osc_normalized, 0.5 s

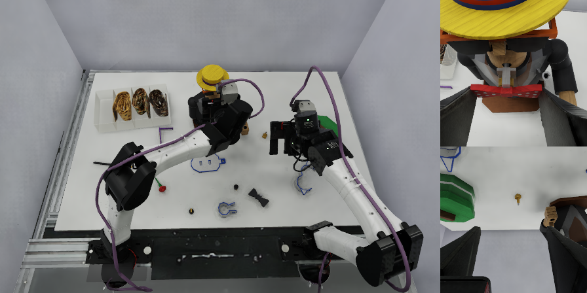R 292 -227 180, 71 7 -70, -7 100 4, 91. L 427 -3 193, 95 18 -26, 18 -98 -4, 69. Camera -170 17 962, 50 -3 -87, -2 -100 3

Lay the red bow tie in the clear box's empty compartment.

[0.000, 0.000, 0.000, 0.000, 0.000, 0.000, -0.99, 0.007, -0.008, 0.010, -0.010, -0.005, -0.005, 0.37]
